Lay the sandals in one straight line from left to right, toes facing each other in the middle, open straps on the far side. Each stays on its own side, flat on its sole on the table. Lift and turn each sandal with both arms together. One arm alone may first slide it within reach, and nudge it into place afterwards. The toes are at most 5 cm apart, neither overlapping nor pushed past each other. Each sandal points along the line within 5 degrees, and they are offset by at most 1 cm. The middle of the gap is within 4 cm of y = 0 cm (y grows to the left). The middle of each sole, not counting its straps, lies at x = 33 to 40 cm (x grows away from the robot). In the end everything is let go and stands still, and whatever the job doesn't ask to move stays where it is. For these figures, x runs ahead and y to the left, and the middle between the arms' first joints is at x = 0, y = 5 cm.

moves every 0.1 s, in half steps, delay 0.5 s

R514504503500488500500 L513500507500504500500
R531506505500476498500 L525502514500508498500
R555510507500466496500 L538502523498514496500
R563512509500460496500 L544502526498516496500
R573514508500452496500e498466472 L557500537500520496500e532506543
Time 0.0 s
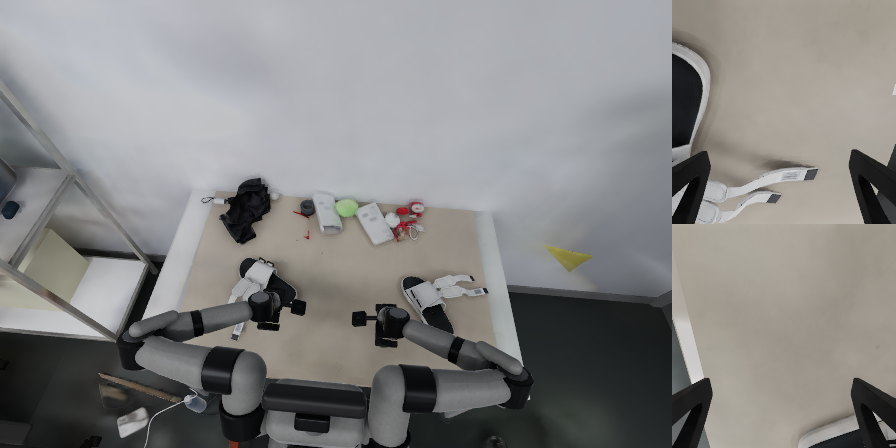C555 R546791345498600496506504600089e597701289 L456789358499600501493501400089e398703309

R577516508500448496500e496472478 L568498542499524494500e538506549
R582510515501446494500 L576498542498526494500
R576510518502444496500 L578502540496526494500
R576512516502444496500 L578500546498526494500
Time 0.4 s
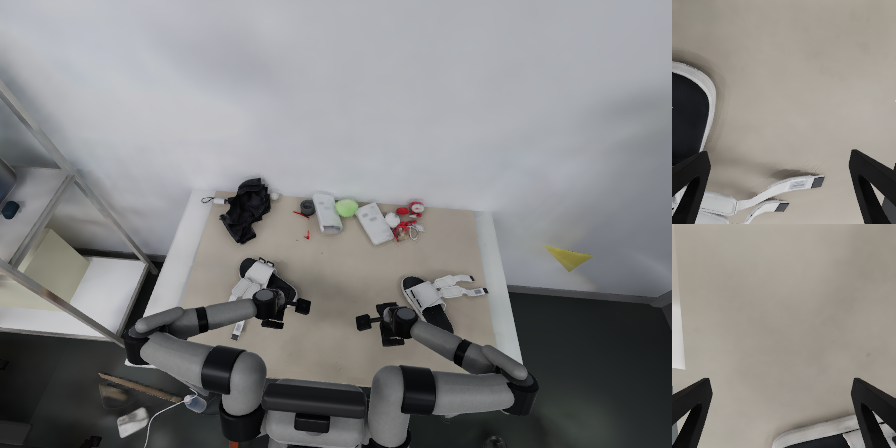C555 R552793347499600496482504598089e597698286 L461790361500600499486499401089e401705314

R575518512500446498500 L578498548499526494500
R573520510500446498500 L578500544499526494500
R571518512500444498500 L578500542497526492500
R563520511498444498500 L578500542497526492500
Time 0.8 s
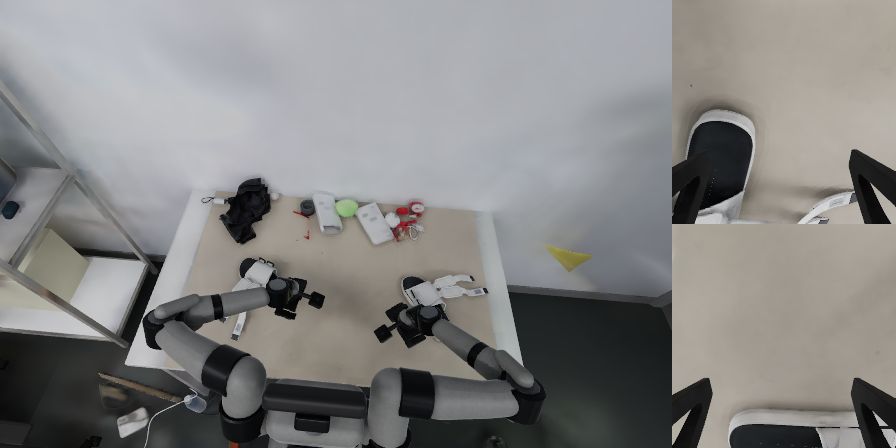C555 R568796348503600495440506580089e597695283 L476791371503600496468498405089e409708324

R563520511498444498500 L576502544498526494500
R563520509498444500500 L575506536496524494500
R563520509498444500500 L573506534496522494500
R557520505498450498500 L560504527498520494500
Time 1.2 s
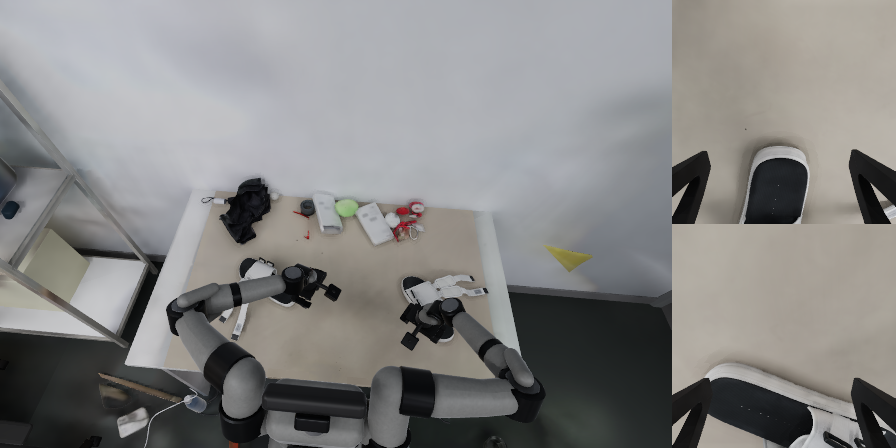C555 R582799350506600497416507553089e598697285 L489790379506600495454498411089e418712332

R548520502498456500500 L550504522498516496500
R538516501498464500500 L540504517498514496500
R536514501498472498500 L535504515498512496500
R518510500498484500500 L521502506498508498500
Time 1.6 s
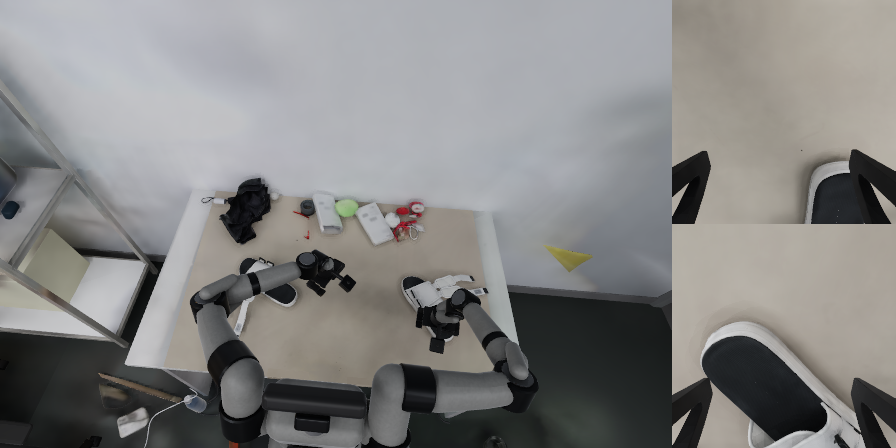C555 R596802353508600500401508514089e598701289 L503790389508599492440499420089e429717338

R506504499 L508502499e510494503
L502504498e502494502
hold
hold
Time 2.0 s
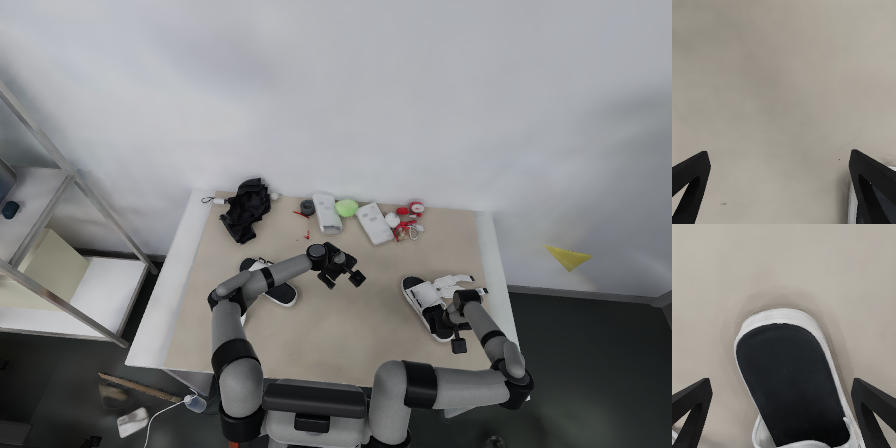C555 R604805354509600502401509486089e598706291 L511790393509599491432499426089e436719341

hold
hold
hold
hold
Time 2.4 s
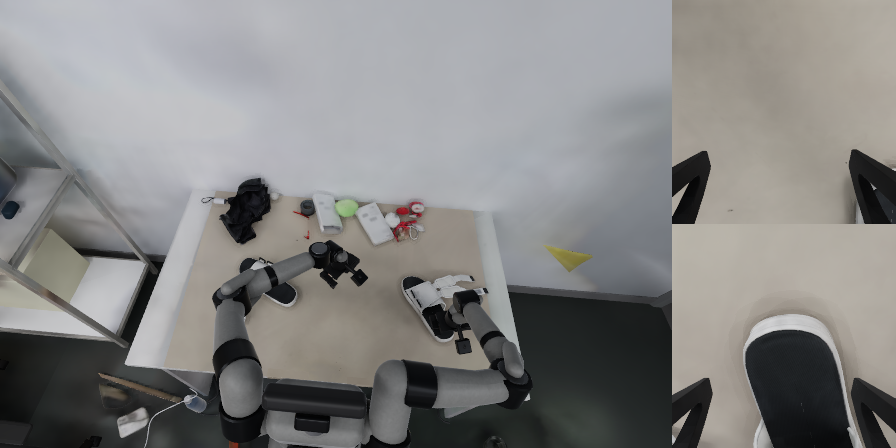C555 R605805353509600501402509484089e598706291 L512791393509599489432498427089e439719342

R500518496
R497534488
R497550490
R500556496
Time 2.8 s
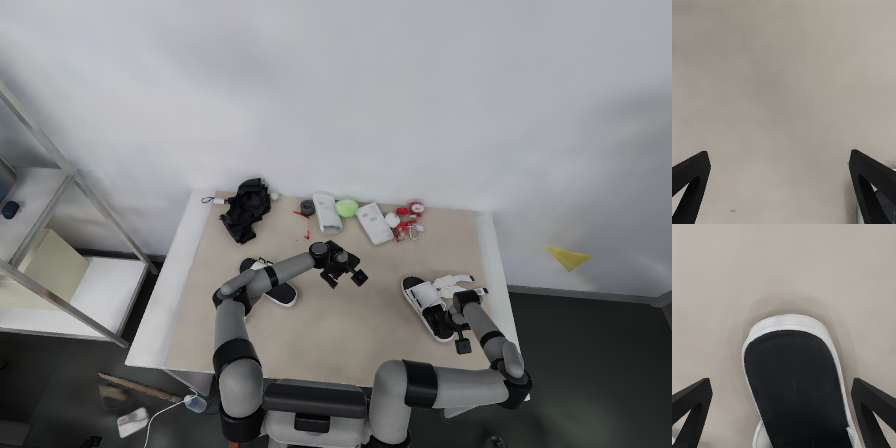C555 R605805353509600501402509484089e598707291 L512791393509599490432499427089e439719342

R500552502
R499542508
R499522508500502500462 Le504488502
R497506508500502500462 Le504486502
R501500506500500500471 L498496502
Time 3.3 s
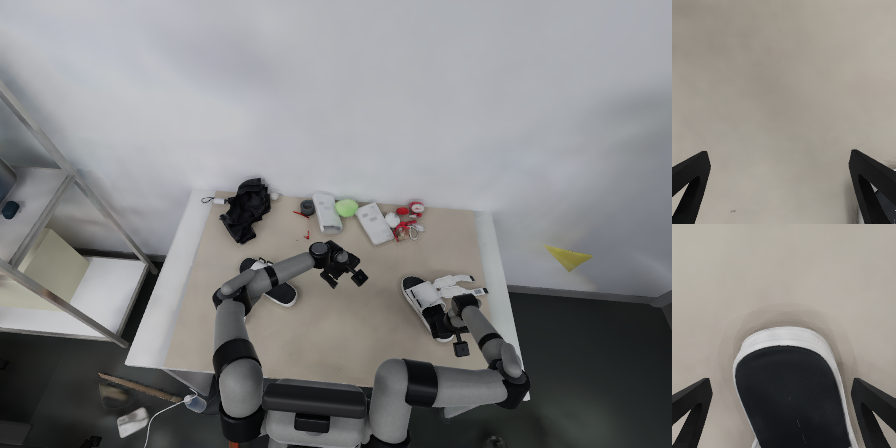C555 R605814352508600501402508485089e598711293 L512791393510599490431499427089e439719342

R498500504502500500471 L500494504
R498498504502500500471
hold
hold
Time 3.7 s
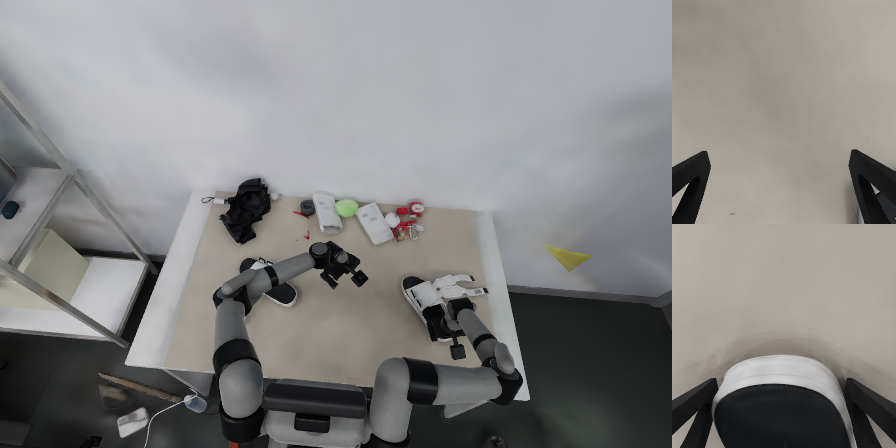C555 R605818353509600500402508485081e598715294 L512792393509599489431499427089e439718342

R477500494498500498490
R455498488
R418496485
R406496476
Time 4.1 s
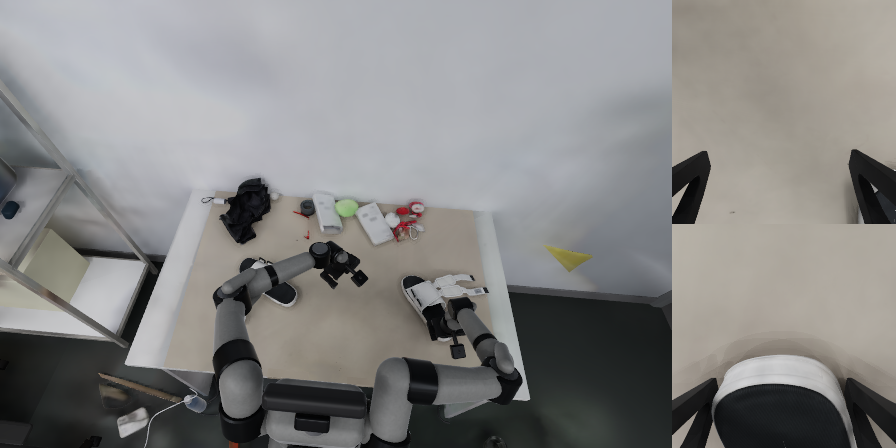C555 R605818353509600500402508485081e598714294 L512791393509599490431499427089e439718342

R401496474
R404496476
R402496478
R398496478
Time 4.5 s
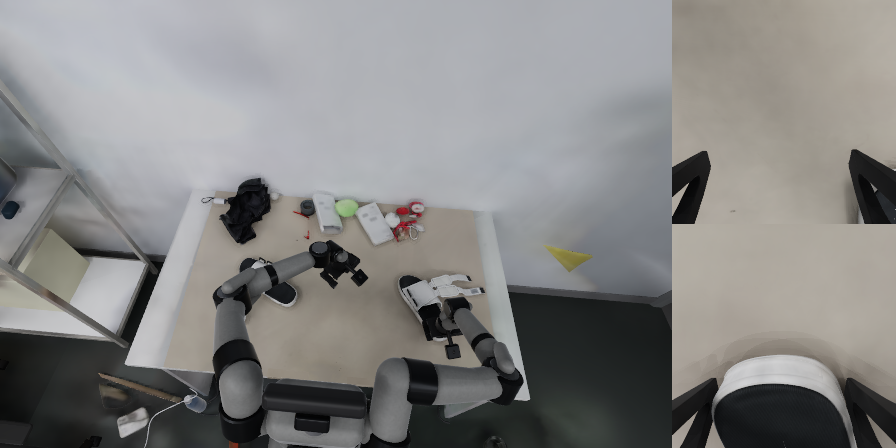C555 R596818352510600501402510485081e598713294 L512791394510599490431499427089e439718342

R400496480
R398498482
R417496487 L518506497500506498500e518496504
R435496489 L538512495500512498500e533502507
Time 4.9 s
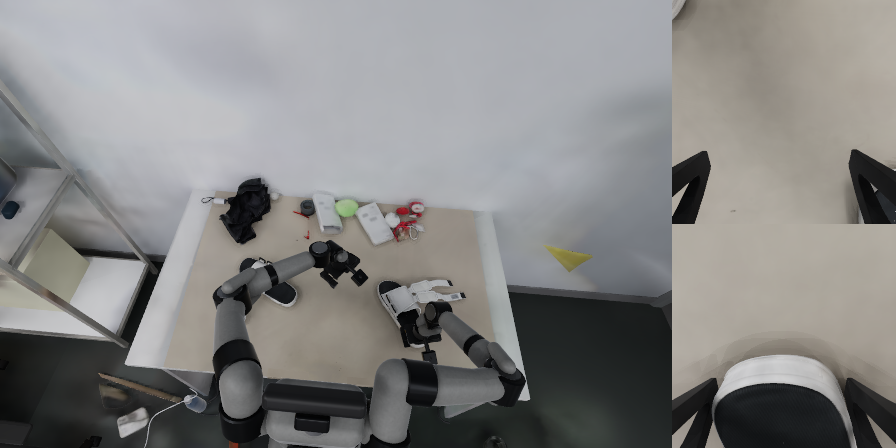C555 R576818345510599499402510484081e597712293 L512791394510599490431499427089e439718342

R468496497 L560522493498518496500
R486498503504500502490 L574530492498522494500
R496498504508502505490 L561532491498516494500
R496500500513500507490 L546528492498512496500
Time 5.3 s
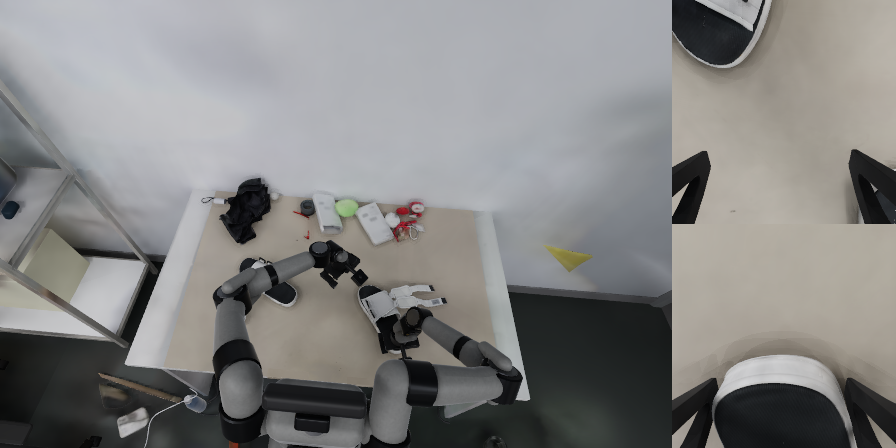C555 R558818341510600499402510484081e597713294 L513792394510599489431499428089e441718342

R502502498506500503490 L522514498
R499502494 L506504501
hold
hold
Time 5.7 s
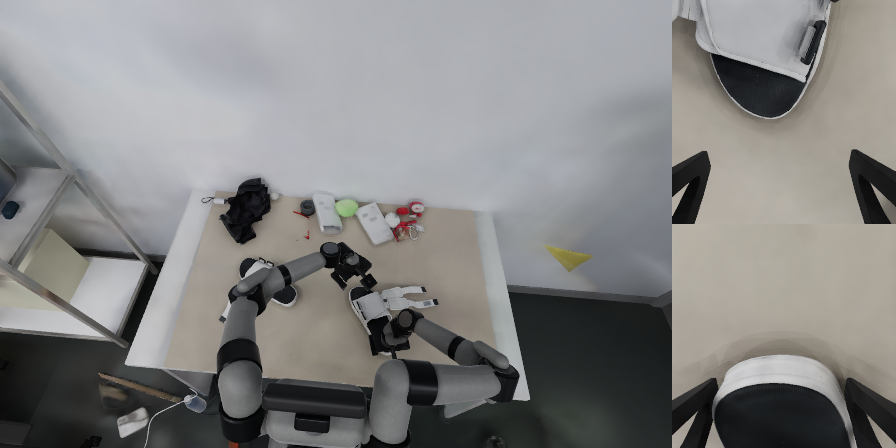C555 R553818341508600502402508485081e596714294 L525797392511599487421500438089e449720344

hold
L500516504
L500534504
L500556502498498500500
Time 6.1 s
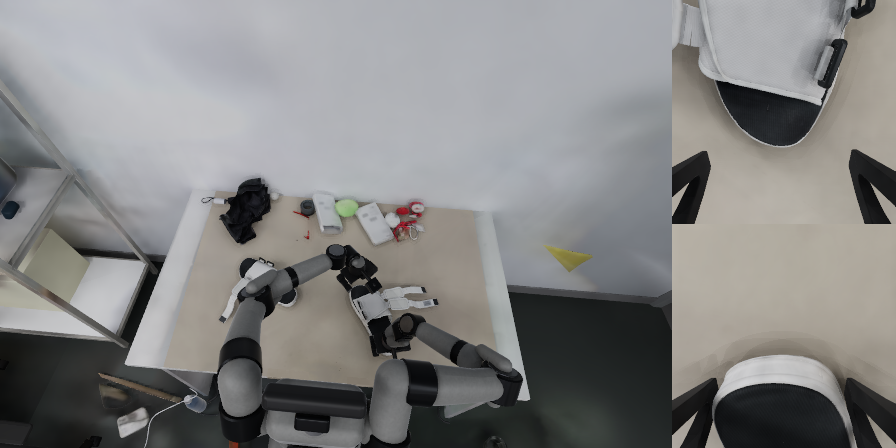C555 R554818340508600505401508485081e597713293 L527799392511599487420501440089e454723344

L502566504
L504556502498498500500
L506544499
L510530499
L506526499
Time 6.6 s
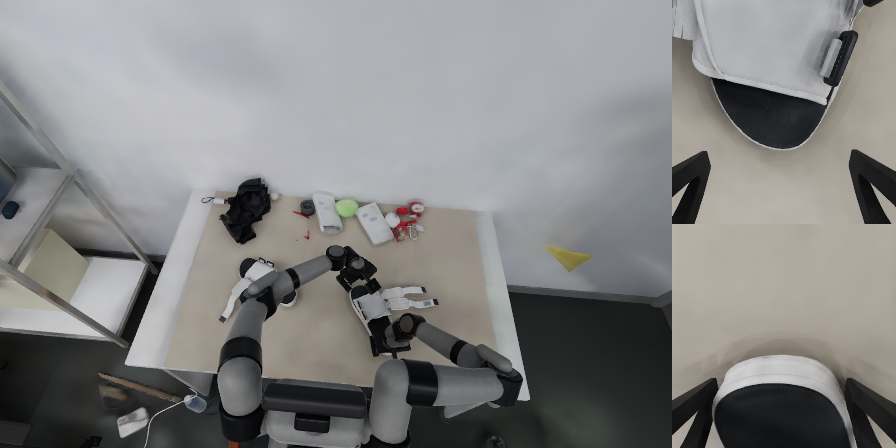C555 R554818340507600505401508485081e597713293 L527806393510599487420500440089e456726343

L508520495
L511514491
L513508487
L511504487
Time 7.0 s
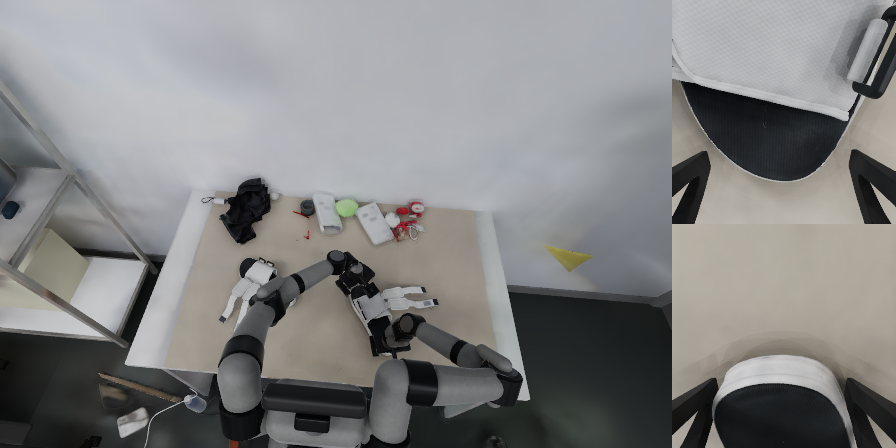C555 R554818340507600505401508485081e597713293 L527814394510599486421500439089e460730343

L507504489
L505502490
L503502494500498498489
L504502496500498498489
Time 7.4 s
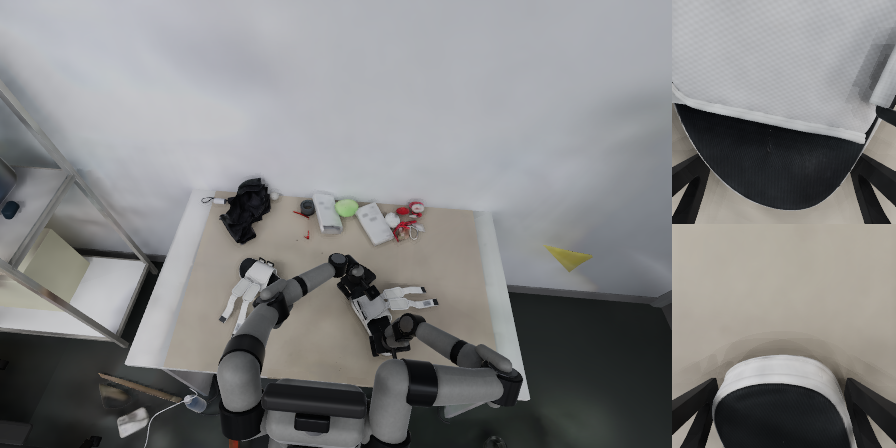C555 R554818340507600505401508485081e597713293 L528817393511598486421500439089e462731342

L504502498500498498492
L504502496500498498492
L504502496500498498492
L504500498
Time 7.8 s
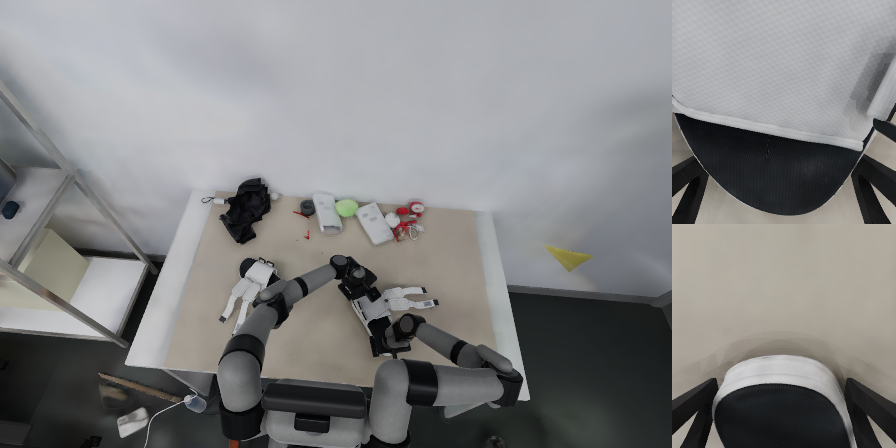C555 R554818340507600505401508485081e597713293 L529817392510599487421500439087e462732342

L504500500
hold
L504498500
hold
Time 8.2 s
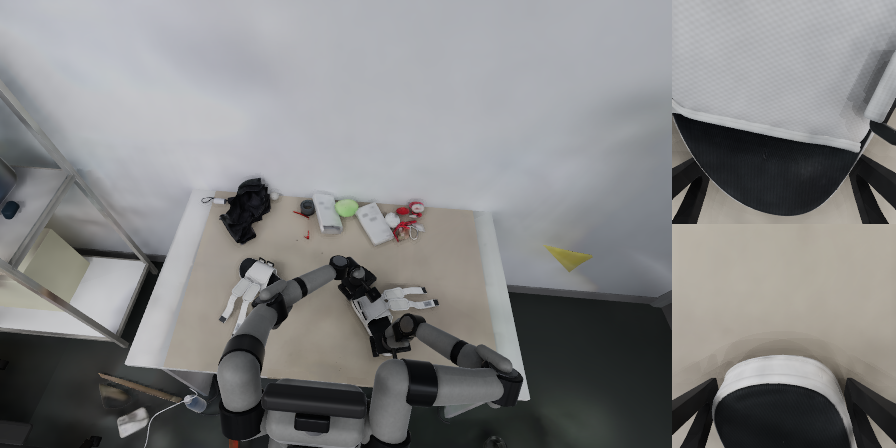C555 R554818340507600505401508485081e597713293 L529818391510599487421500439086e461732342

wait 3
R497476506504500502490 L505476494
R493452511506500503490 L507452489
R502438520506490505490 L504438480498492500490
R510436529508478505490 L501438470498482500490
R516460527506472505490 L501462466498478498490
R514478525506472505490 L503484464498478498504
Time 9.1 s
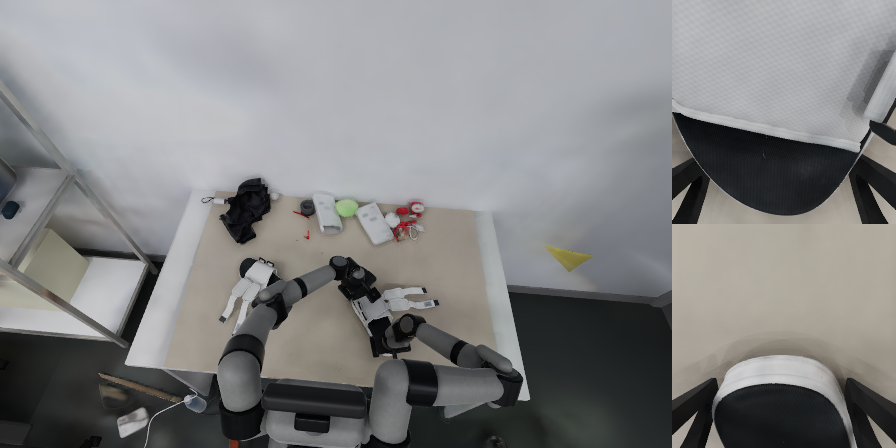C555 R554817339508600505402508485081e597710292 L529816391511598487422500437086e458730342

R506488522504480504490 L507494469498486498500
R506490520504480504490 L509494465498486498490
R510492523504472506490 L507494463498480498490
R503494518502478506490 L511494465498486496504
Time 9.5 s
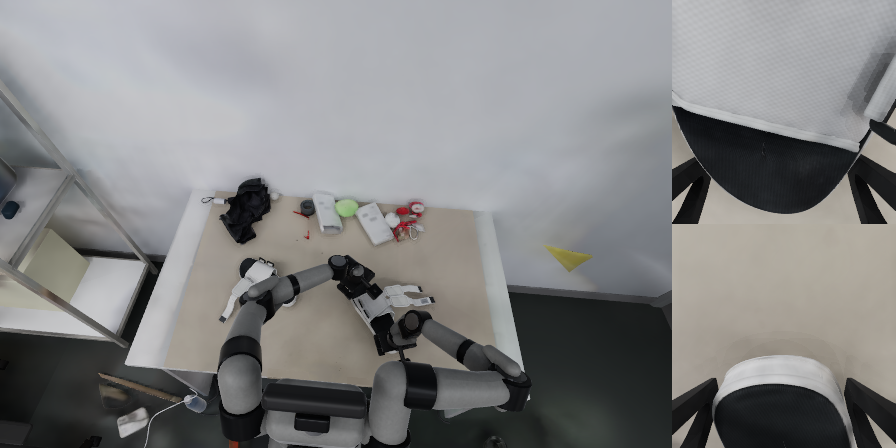C555 R558809341505600507404507473081e598706290 L526807389512599490432500427085e452727342

R501494516501480506490 L513496463496486496500
R503496518501474506490 L510496457496480496500
R497496516501480506490 L513496465498486496500
R493496517501480506490 L513496463498486496500
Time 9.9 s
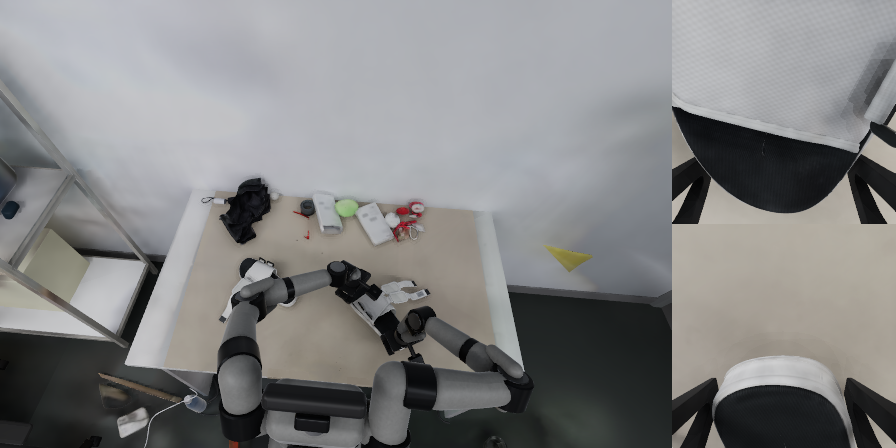C555 R564808344504599509411508455081e598705289 L524807385513599493447501415085e447727342

R498496520501472506490 L513494459498480496500
R493498517501478506490 L515494463498486496500
R489500515503478508490 L515494465498486496500
R494498519503474508490e467448535 L517494460498482496500
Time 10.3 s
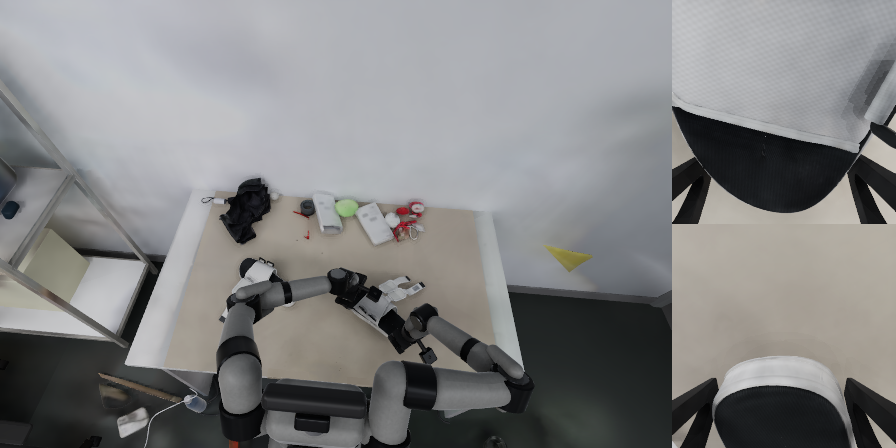C555 R568807345503600509418508444081e598705289 L523807381514599494459501409085e444729341

R492490525502476506490 L517494464498486496500
R489480539506474503490 L518488474500484496500
R489486539507472507490 L518486472502480496500
R489488531502476506490 L521490468500484496500
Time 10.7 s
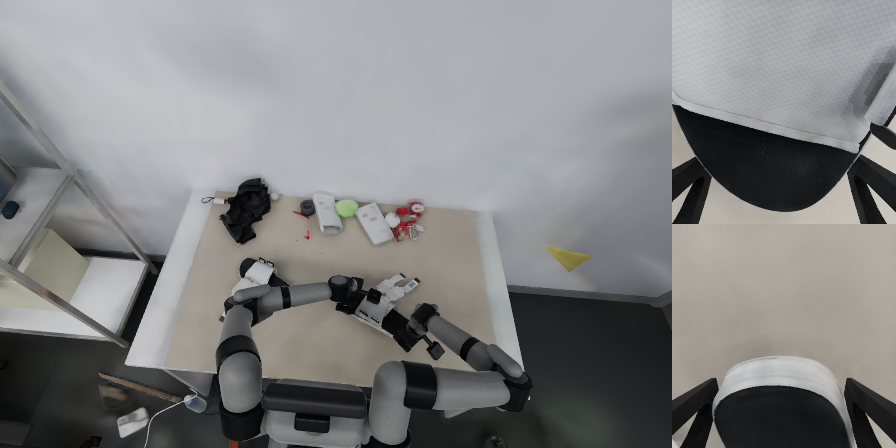C555 R573808347501600509429507430081e596703292 L521808375515599497477500403084e443732340

R486490529502476506490 L522492472500484496500
R489492531502472506490 L524488472499482494500
R488494525501474506490e421450567 L526490472499484492500
R484502521499482506490e431466562 L525498482499492492500
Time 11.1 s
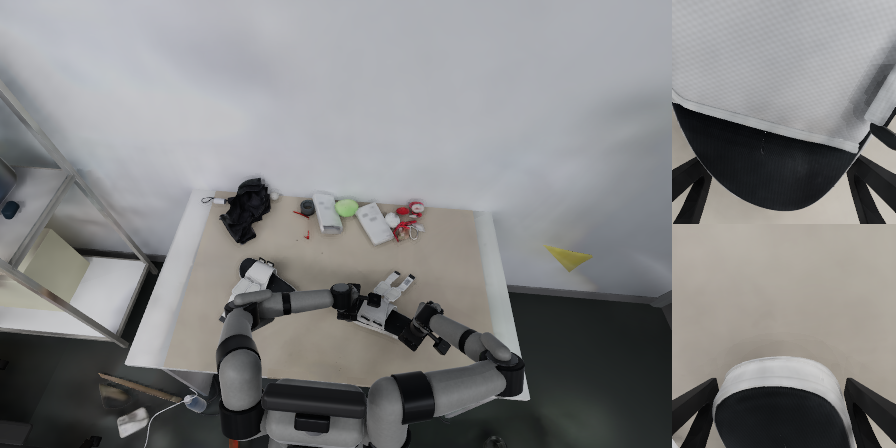C555 R576808350499600508441506420080e590695297 L521808369514599499493500400084e443737338

R481500534504486500490e461490539 L524502496501498494500
R476506530506490501490 L518506500502500496500
R481514514502494502490 L522506494501500494500
R483518511502494502490 L521506492499500494500
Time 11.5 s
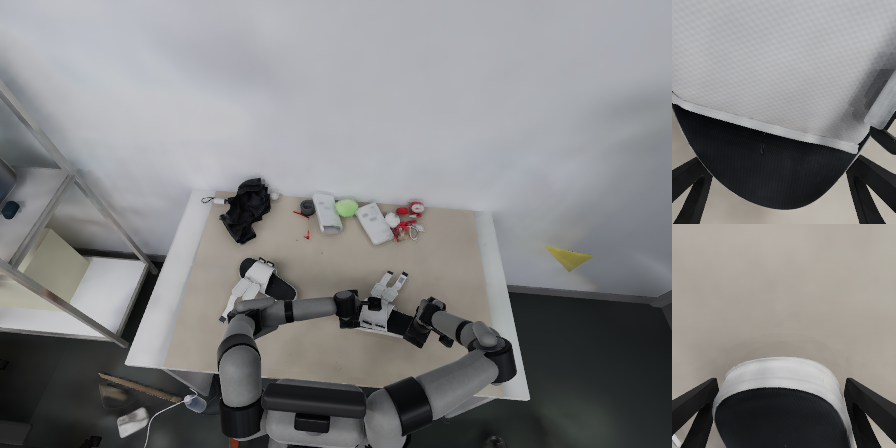C555 R578809351498600507452505412080e583691304 L521809363514599500506499400083e443743336

R483516513502494502490 L520502494e508504499
R485514513502496502490 L522500496501502494500
R487512513 L524498498501502494500
R487510511504496502490 L524498498501504494500
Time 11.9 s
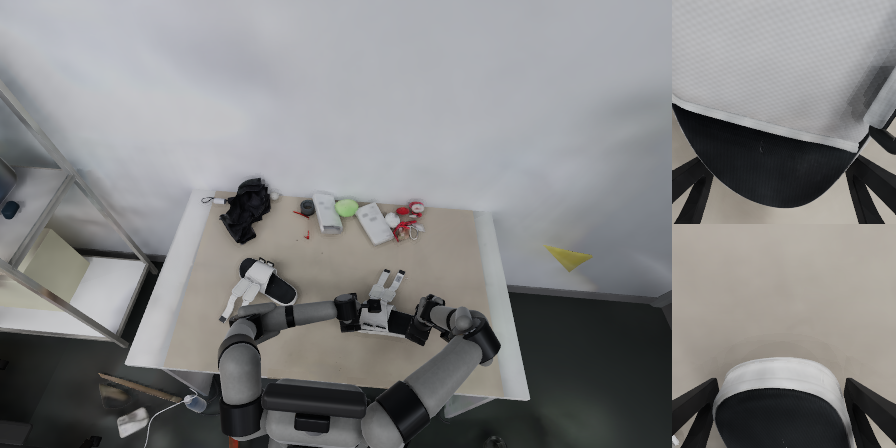C555 R578810354500600507457506410080e578689310 L520812363514599501510500401083e444747334

R487510511 L522498500501504494500
R487512511 L522498500499504494500
R489514509502498502490 L522500500499504494500
R489512509 L520500502501504494500
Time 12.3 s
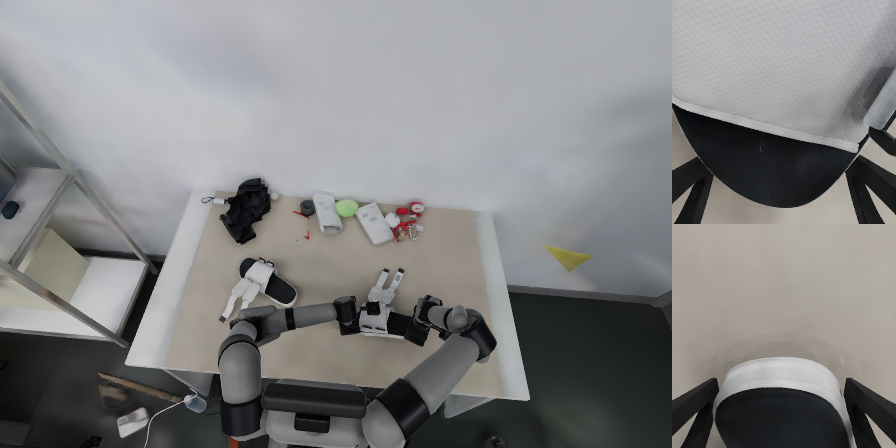C555 R578812354501600506459506409080e577691311 L520814362514599502512500401083e444749333

R489512509504498500490 L520500500501504494500e502492506
R491512509 L520498500501506494500e502490506
R491512509 L518498500499506494500
R491514507502500500490 L518498500499506494500
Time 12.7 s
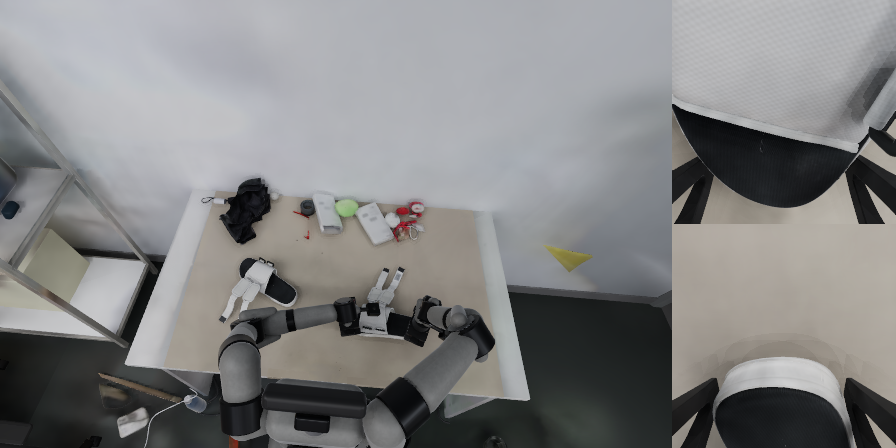C555 R578814354501600507459506409080e577692312 L520816362513599502512500401083e444750332

R490514505 L516500499499504494500
R490514505 L516500499499504494500
R492510505 L518494500499504494500
R492506505 L518492502499504494500
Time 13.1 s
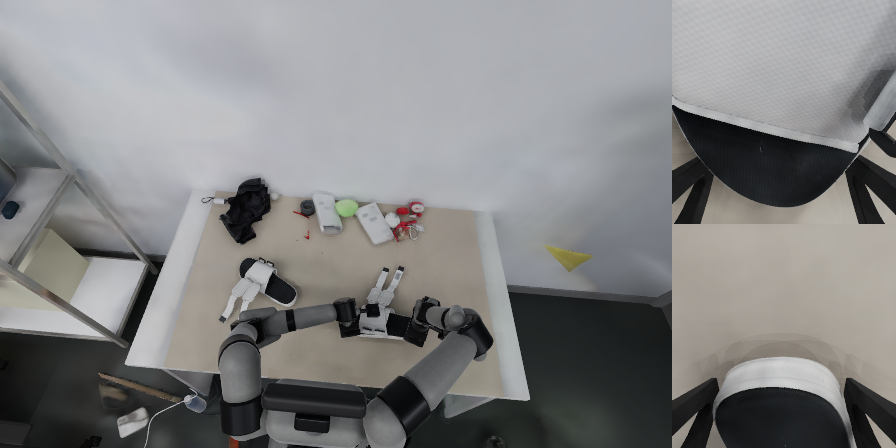C555 R579815355503600507460508409080e577693313 L520818362514599502512500401082e444750332

R492504505 L518490502501504494500
R492506505 L516492501501506494500
R492506505 L516492501499506494500e502490506
R492504505 L518490502499504494500
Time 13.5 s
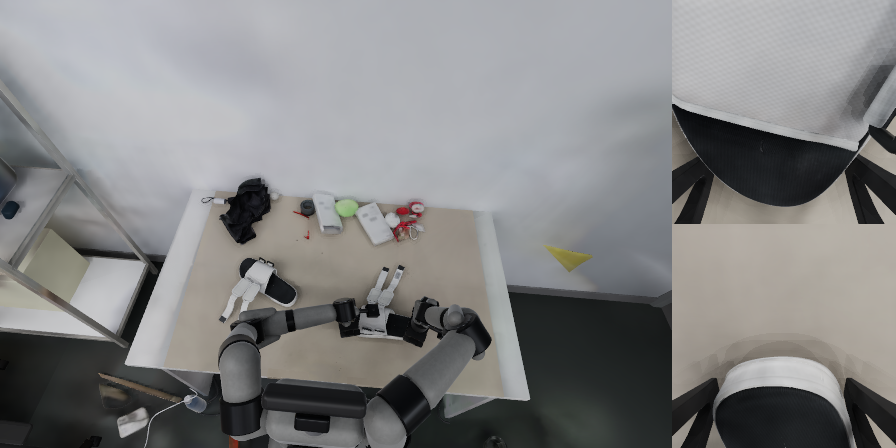C555 R578817355503600507460508409080e577694313 L520819362514599502512500401082e444750332

R490504505 L518490500
R491504507 L516492501
R490504505 L516492499
R491502507 L502494500500502498514
R491500507 L488496501500498500508
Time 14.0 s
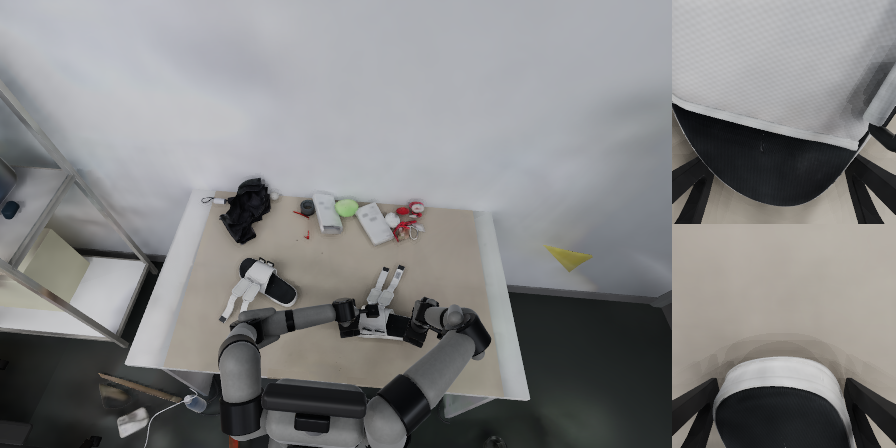C555 R578817355503600507460508409080e576694313 L520820362515599502512500401082e444750332

R492500505502500500514 L484474499500498500506
R500500504502500500512 L482456502
R516476503502504498510 L479426510498504500500
R528452498502506498500 L464404525500506502500
R528408498502524496500 L418436551501516508500
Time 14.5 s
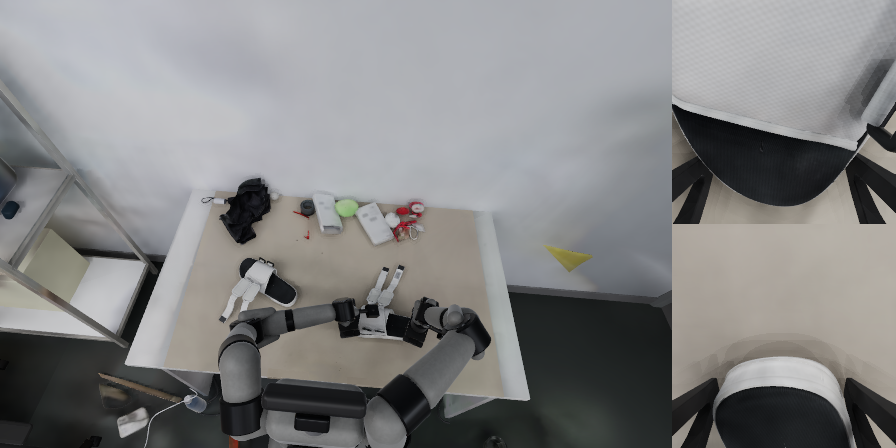C555 R577817355502600507461507408080e576694314 L519818361515599502512500401089e443749333

R530382497502540496500 L385476562499526512500e425362514
R491384513498552496500 L357504570500526518500e427370496
R456398528496558494500 L358504574501524516500
R409444540494550497500 L366500573501528514500
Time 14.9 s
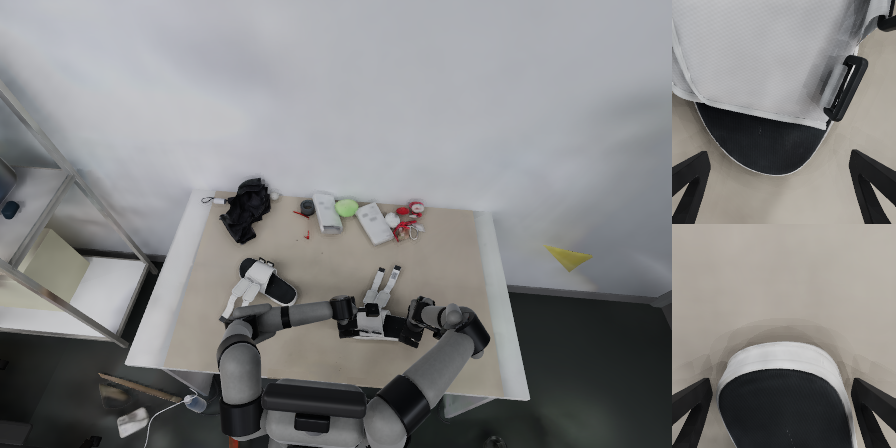C555 R574813356500600508462507408089e576691312 L518805361517599500509499400089e438741334

R393484543492544495500e478524550 L363504566499528514500
R389508537486540495500e471544567 L367502563499526514500
R394516531484542497500 L374502557499524514500
R404516530486540495500 L401500542499518512500
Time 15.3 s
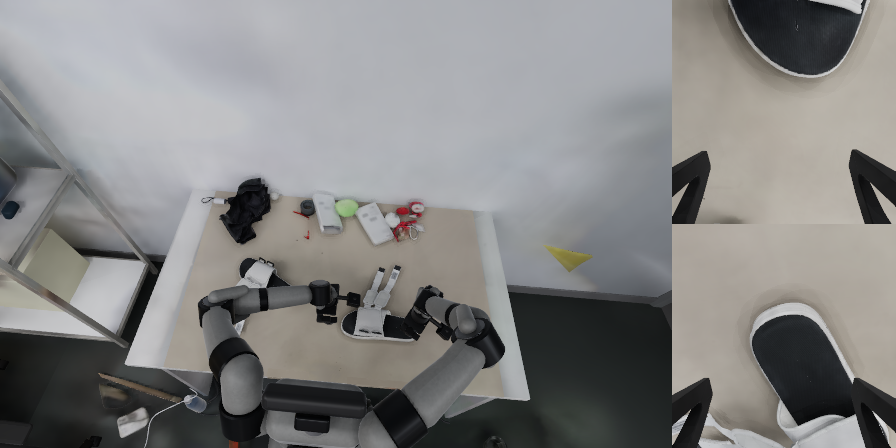C555 R567790358504600503430505429089e574681309 L494804373510599496485498401089e425719335

R403512534488536495500 L424500530499512510500
R424508528492526497500 L457498516499506506500
R447506518494520497500 L475496508
R487504507494512497500 L482494503
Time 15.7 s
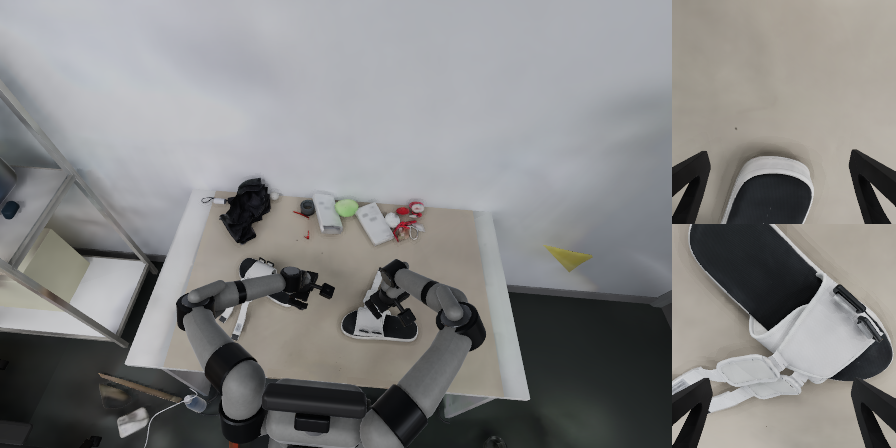C555 R544789367505600496414502449089e566684317 L475805384503600495467496406089e419711332

R512502505498504496500 L482496503
R522502500 L482494505
R522502502 L482494505
R522502502 L486496505
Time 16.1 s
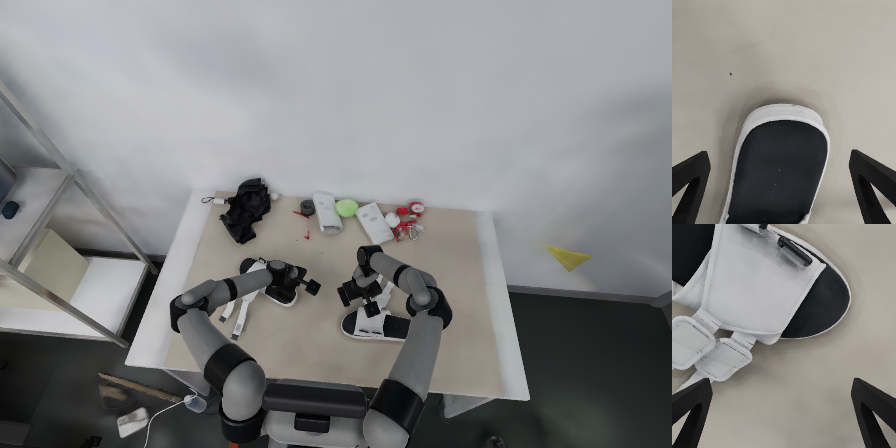C555 R524791372504599489406500466089e555689327 L467806387501600494463495407089e417709330

R522502500 L492498503
R518500500 L496498502
R512500501
R506500501
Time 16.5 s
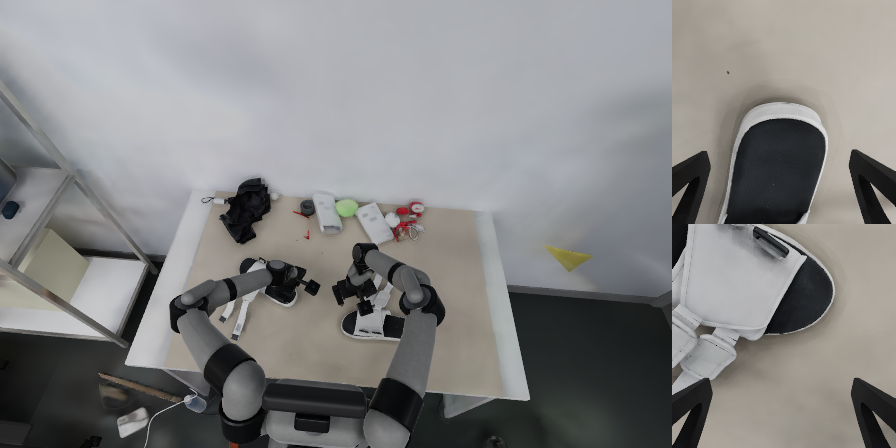C555 R523791372504599488406500467089e553690328 L466805387500600494463494407089e417709330

hold
hold
hold
Re524516500
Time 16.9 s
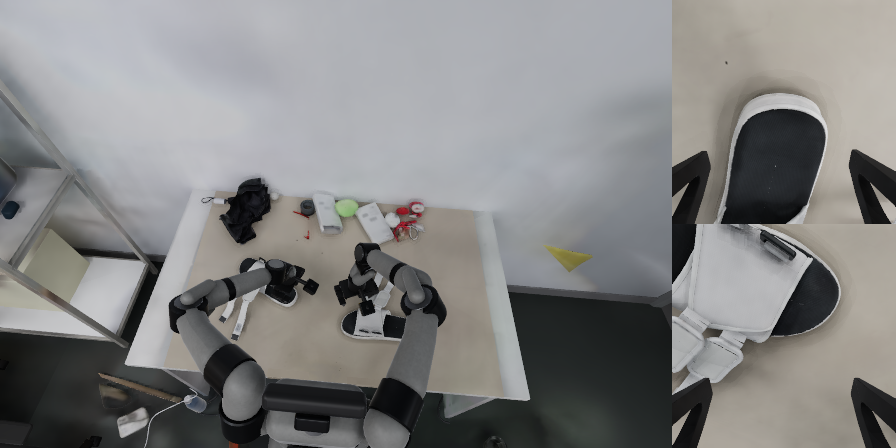C555 R525791373504599487405500468089e554690328 L465805387499600494463494407089e417709330

Re548536498
R501504494e558548497
R503508494e556556495
R504504496e556564493
R504500496e557572491
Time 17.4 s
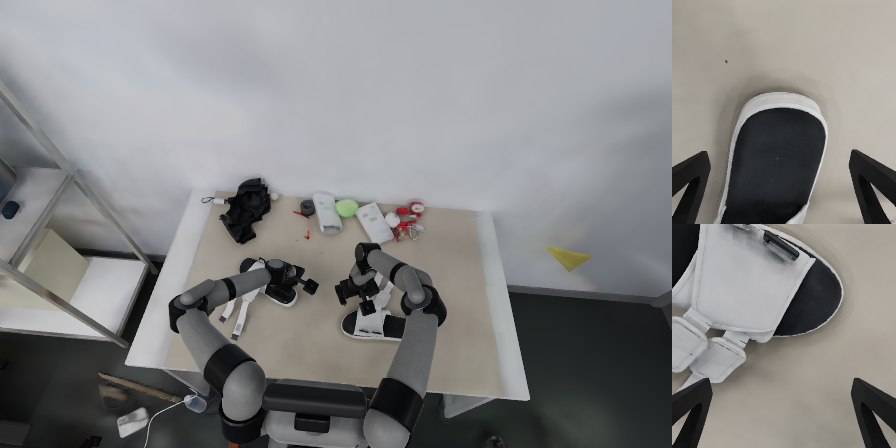C555 R525790373505599488405501468089e556692328 L465805387499600494463494407089e417709330

R510500499e555580487
R512498505e549580488
R511494509
R511494507
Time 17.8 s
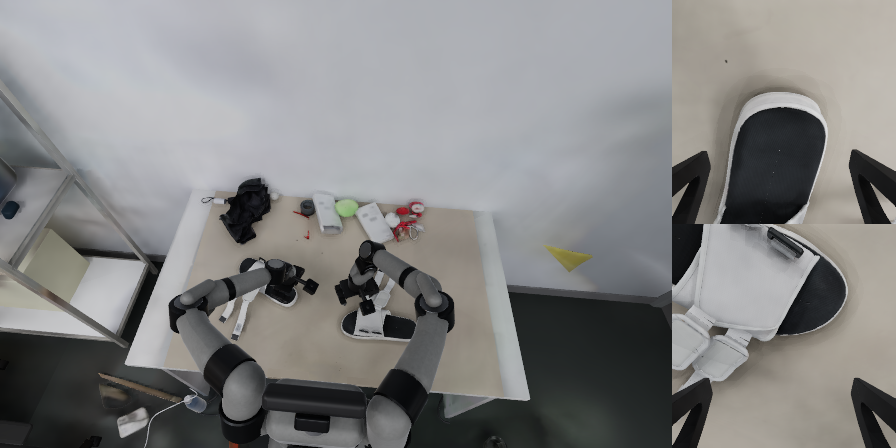C555 R524791373505599488405501468089e564699327 L465805387499600494463494407089e417709330

R509494507e523542492
R504496506e520538494
R506504499
R508502499
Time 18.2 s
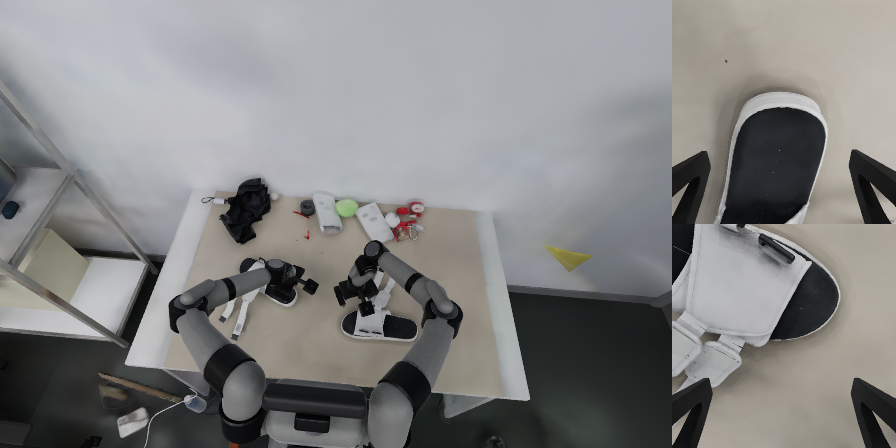C555 R524792372504599486405500468089e569707327 L465805387499600494463494407089e417709330

R504496504
R502498504
R498496504
hold
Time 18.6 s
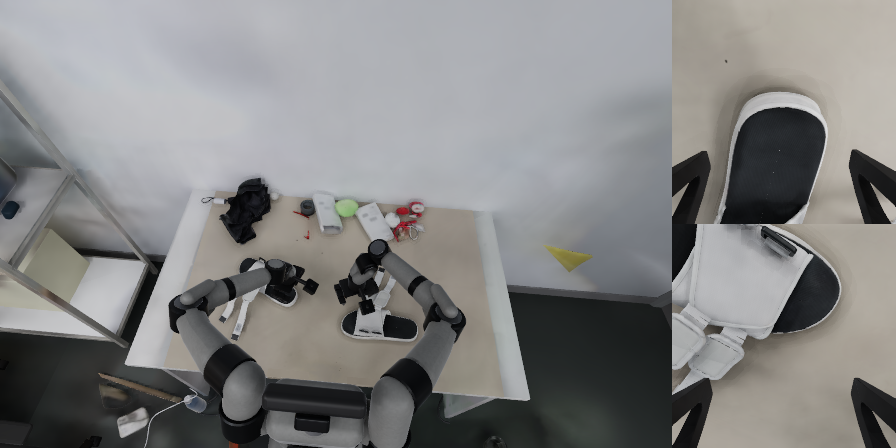C555 R525791373504599487405500468089e571711326 L465805387499600494463494407089e417709330

hold
hold
L504518498
L506536496500502502500
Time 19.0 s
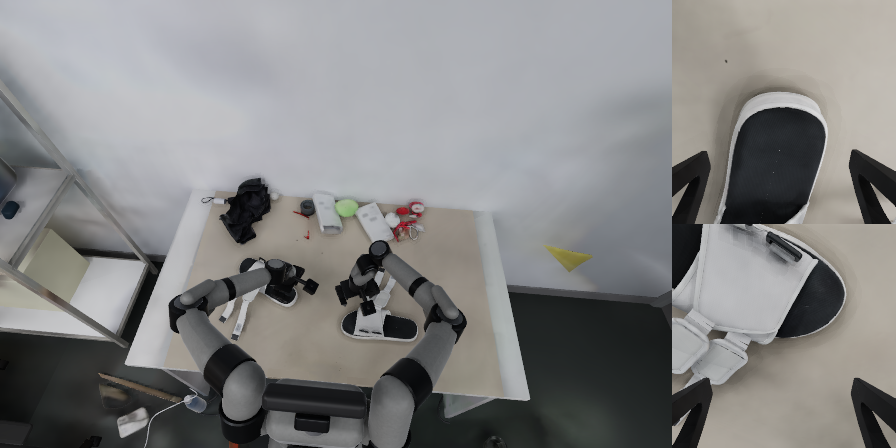C555 R526791373505599488405501468089e572712326 L465805387499600494463494407089e417709330

L504552496
L511562489
L503556490
L498544494
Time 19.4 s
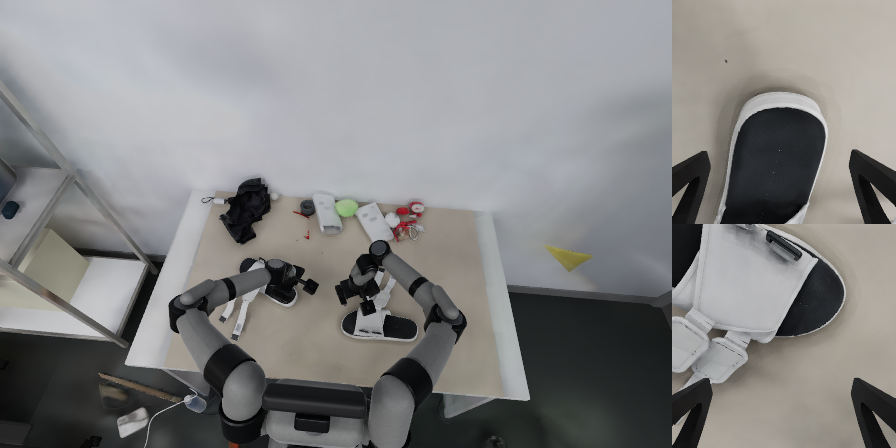C555 R526791373505599488405501468089e572712326 L463806388498600495463494407089e417710331

L502524498500502498461
L508510497500502498461
L512506497500502498467
L512506497500502498467
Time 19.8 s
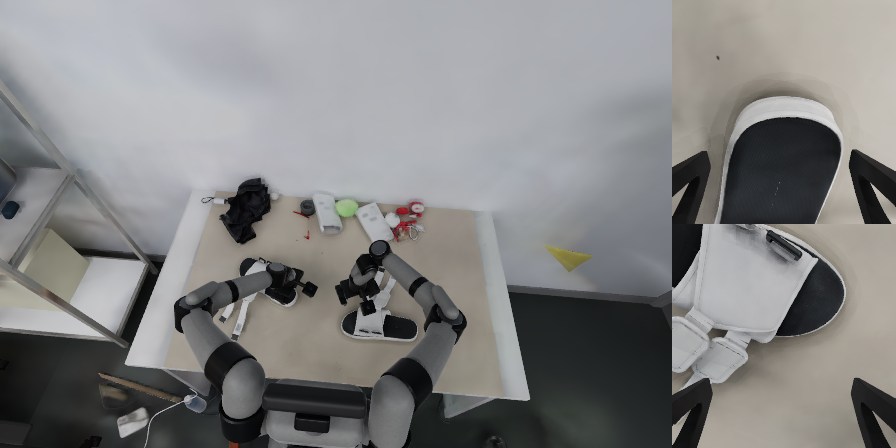C555 R526791373505599488405501468089e572712326 L462815388497600495463494407089e418714331

L512504497500502498467
L512504497
L512504497
L522504476500506496490
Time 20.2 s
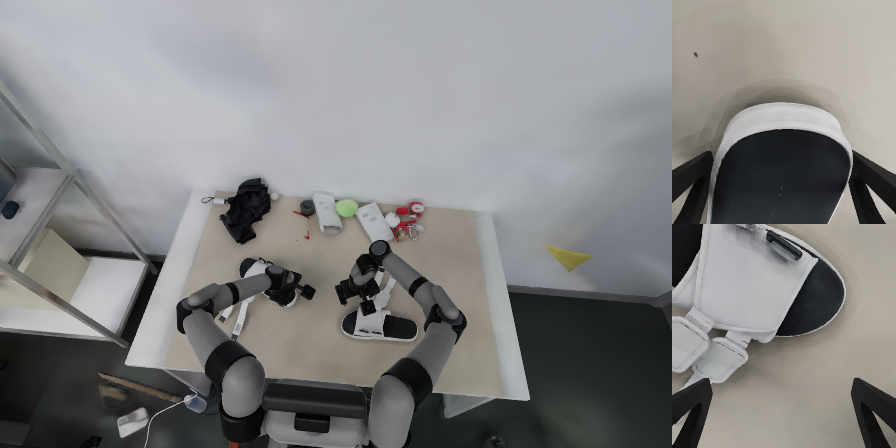C555 R526791373505599488405501468089e572712326 L461817388497600495463494407083e418716331

L532502455498512496490
L544502426498518496490
L547502416500520498490
L548502408500522500490
L546502408500522500490
Re496488500 L548502406498522498490
Re496488502 L548502406498522498490
R478502506500504498500 L548502406500522500490
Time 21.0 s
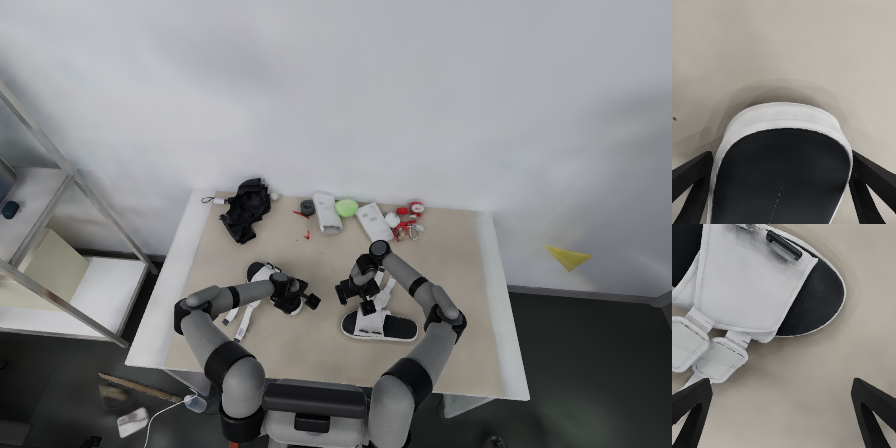C555 R526791373505599488405501468089e572712326 L470817376498600494452494413083e417714330

R458506507500506498500 L552504401498522500490
R422506505500506500500 L560502399498524498490
R402504508498506500500 L560502397498524496490
R400506508498506500500 L556502397496524496490
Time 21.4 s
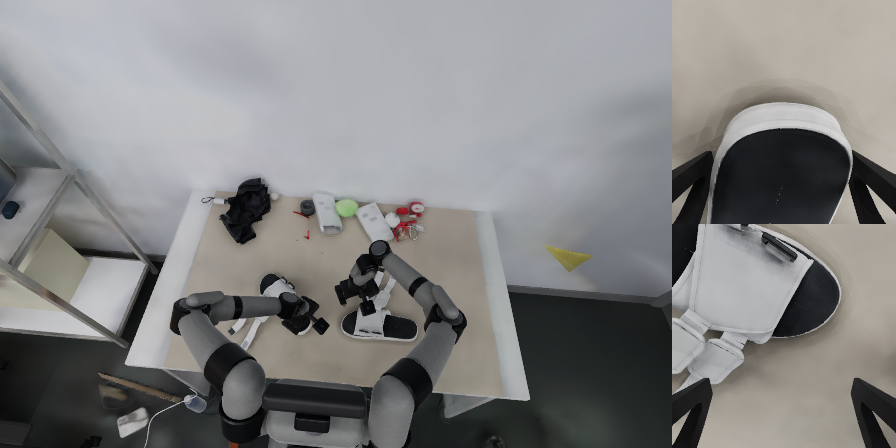C555 R525791373504599487405500468089e570711327 L478817356496600495438494422083e418713330

R400508508500508500500 L554502401498524498490
R402514506498508500500 L545502418498520498490
R402518504498508500500 L540502426496516498490e529530512
R402522502498506500500 L522504456498508498490e516524505
